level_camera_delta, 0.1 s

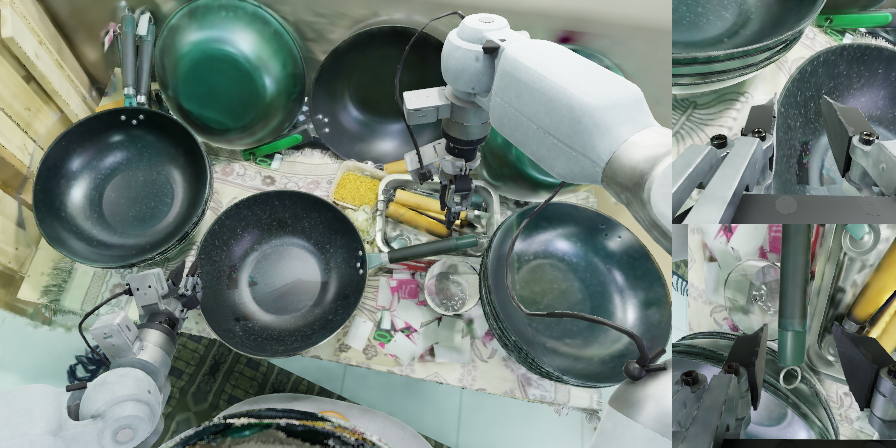R 192 748 336, 3 94 -33, -6 33 94, 41. L -262 803 267, 4 55 84, 95 -27 13, 28. Camera 939, 0 92 39, 100 0 0

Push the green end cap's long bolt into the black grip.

R530521494493497478501 L499523487500497498501
